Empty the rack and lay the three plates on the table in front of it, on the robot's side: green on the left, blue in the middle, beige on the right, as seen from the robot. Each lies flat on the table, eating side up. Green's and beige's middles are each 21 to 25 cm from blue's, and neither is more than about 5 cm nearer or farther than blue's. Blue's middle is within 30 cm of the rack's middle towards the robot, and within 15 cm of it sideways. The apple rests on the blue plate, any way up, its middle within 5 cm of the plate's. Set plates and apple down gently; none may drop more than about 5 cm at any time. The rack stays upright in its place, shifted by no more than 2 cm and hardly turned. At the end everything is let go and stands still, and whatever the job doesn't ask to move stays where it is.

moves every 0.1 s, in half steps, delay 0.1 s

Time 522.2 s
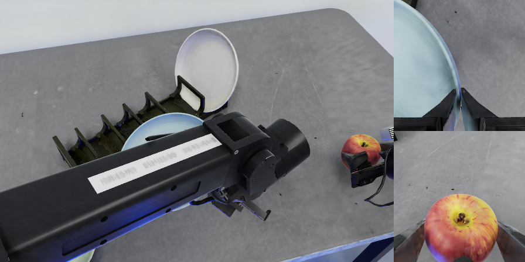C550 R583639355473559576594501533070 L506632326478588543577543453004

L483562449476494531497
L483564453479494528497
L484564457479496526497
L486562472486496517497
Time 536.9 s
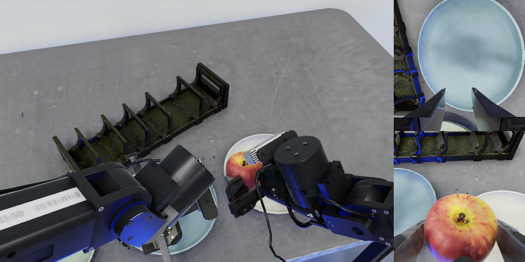C550 R519634339455560566582500557070 L481629319495586551535549420028

R432498492503498503490 L430486493498494501500
R432500492 L430486493498494500500
R432502492503498503490 L430484492498494500500
R432504490503498503490 L432478492500494500500
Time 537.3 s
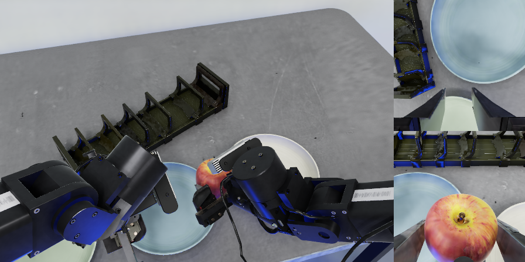C550 R505635336452560564580500560070 L468626318492586551540549423028

R434504491501498502490 L434468492500494502500
R436504491501498502490 L436462493498492501500
R457502498 L456472494
R462516497 L460464495498496500500
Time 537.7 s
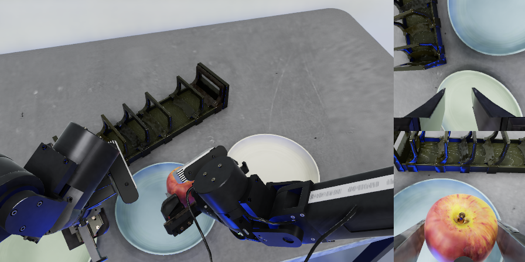C550 R494637333449560562577500564070 L456620317488586550544549425028

R458530496504502501490 L452456493498494500500
R470524497 L464464496
R487526503 L487486495
R494536509 L501498496
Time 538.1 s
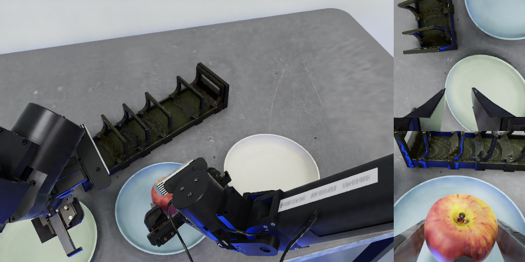C550 R488642332448559562576500564070 L450615317486586549547549426028

R499536506
R503522505
R503504505501504502521 L502496500
R505502503502502500521
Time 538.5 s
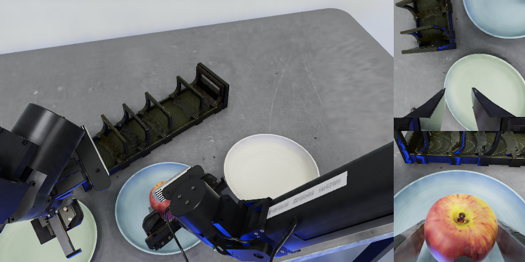C550 R487646332448559562577500564074 L450615317487586549546549426028

R505502503502502499516
R505502503
R517482490
R528462476
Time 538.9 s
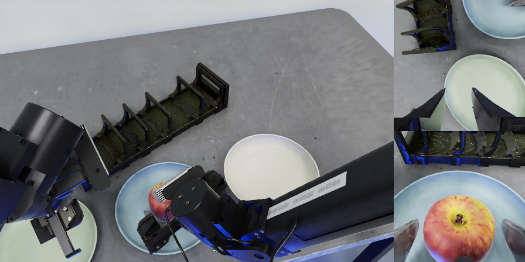C550 R488645332448558562577500564090 L450614317487586549546549426028

R533452467
R534460469
R531468474
R527476480
